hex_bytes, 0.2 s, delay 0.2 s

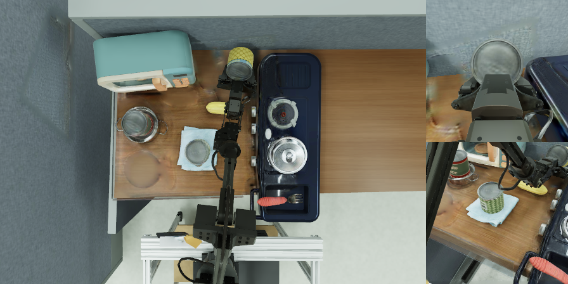R 54 715 171, 15 33 93, 99 0 -16, 51. Camera 748, -2 100 -2, 100 2 0

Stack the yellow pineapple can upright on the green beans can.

8057C76C083B7F27E801D
